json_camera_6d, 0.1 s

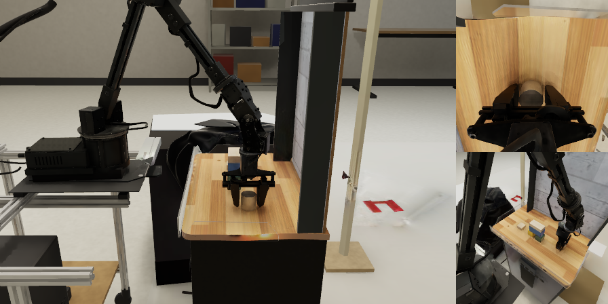R 39 90 733, 0 94 34, -100 0 -3, 35. Camera 359, 0 -94 -35
{"arm": {"position": [0.039, 0.090, 0.733], "rotation": [0.026, 0.337, -0.941, -1.000, 0.005, -0.026], "gripper": 0.035}}

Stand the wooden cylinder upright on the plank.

{"arm": {"position": [0.039, 0.087, 0.732], "rotation": [0.026, 0.337, -0.941, -1.000, 0.003, -0.026], "gripper": 0.018}}
